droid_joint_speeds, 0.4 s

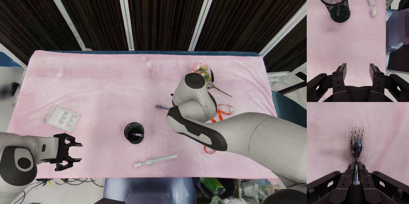R joints -10 43 31 -108 -27 144 85, 593 -22 32, 0 9 -100, -100 7 1, 6. L joints 2 -19 32 -165 -20 139 78, 304 357 143, 10 -39 -92, -97 -24 0, 46. Camera 303 38 867, 35 6 -93, 17 -99 -1

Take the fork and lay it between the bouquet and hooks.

[-0.40, -0.30, 0.49, -0.02, 0.38, -0.27, -0.39, 1.00, -0.34, 0.26, -0.28, 0.45, -0.13, -0.07, -0.34, 0.46]
